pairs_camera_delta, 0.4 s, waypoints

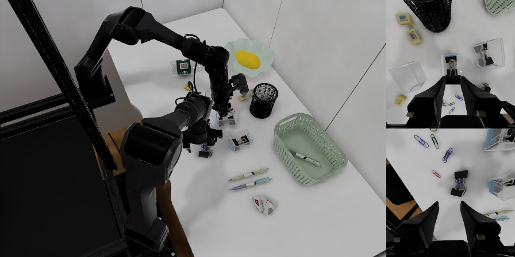R 15 60 929, 1 54 84, 99 -9 4, 47. L 101 -64 1000, 15 57 81, 9 80 -59, 32. Camera 883, -1 -54 -84

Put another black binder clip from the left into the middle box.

R: position x=-7 y=-13 z=+7 rotation rx=-0.6 ry=-4.4 rz=-5.8 grip=+1 | L: position x=+1 y=+3 z=+8 rotation rx=+0.1 ry=-0.6 rz=-0.6 grip=-9
